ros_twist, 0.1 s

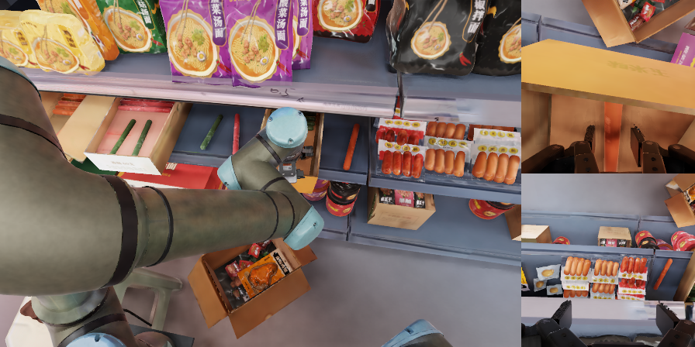R 379 -360 426, 49 1 -87, -3 100 0, 88. L 560 78 52, 40 8 -91, -18 98 0, 40. Camera 80 2 745, 51 17 -84, 18 -98 -9

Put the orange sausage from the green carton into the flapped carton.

right_twist: {linear: {x: 0.000, y: 0.000, z: 0.000}, angular: {x: 0.00, y: 0.00, z: 0.00}}
right_gripper: {position: 0.088}
left_twist: {linear: {x: 0.001, y: 0.005, z: -0.029}, angular: {x: -0.01, y: 0.08, z: -0.04}}
left_gripper: {position: 0.040}
